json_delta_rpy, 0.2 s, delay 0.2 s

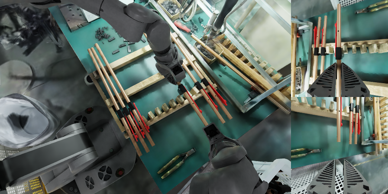R 606 -340 171, 36 -1 -93, 93 -2 36, 26. L 628 -25 115, 24 -27 -93, -97 2 -25, 15. Camera 353 -215 850, 15 25 -96, 86 -51 0

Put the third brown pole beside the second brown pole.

{"right": {"grip": 0.22}, "left": {"position": {"x": 10.9, "y": -3.1, "z": -0.4}, "grip": 0.09}}
